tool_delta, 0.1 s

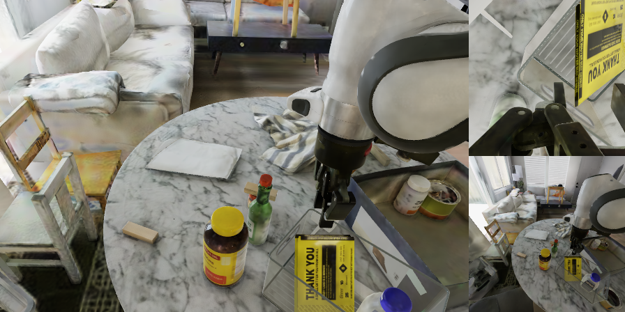R 175 390 350, 3 100 -6, -3 -6 -100, 41. Camera 569, 4 62 78, 100 -6 0

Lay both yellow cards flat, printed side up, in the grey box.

R503502503501497498499
